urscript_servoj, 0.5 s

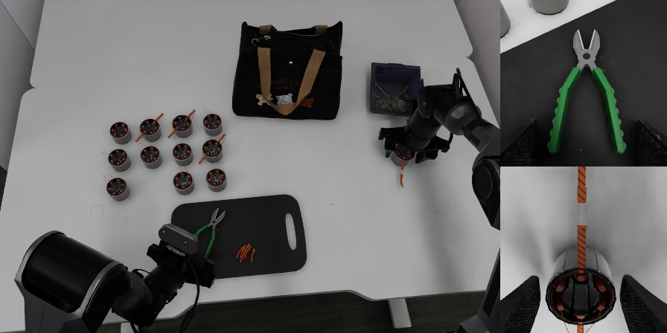R joints -5 126 -88 -1 55 18, 424 -317 28, 1 0 -100, -32 -95 -1, 62. L joints -31 104 -9 0 -47 1, 239 162 19, 58 -36 -73, -53 -85 0, 72. Camera -3 56 897, 44 -2 -90, -7 -100 -1
servoj([-0.0825, 2.1999, -1.5333, -0.0255, 0.9622, 0.3082]) # right
rq_move(99) # right
servoj([-0.5497, 1.8222, -0.1623, -0.0016, -0.8218, 0.0258]) # left
rq_move(73) # left

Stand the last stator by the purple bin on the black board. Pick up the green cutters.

servoj([-0.0865, 2.2012, -1.5333, -0.0232, 0.9596, 0.3041]) # right
rq_move(254) # right
servoj([-0.5566, 1.8235, -0.1623, -0.0034, -0.8279, 0.0258]) # left
rq_move(138) # left
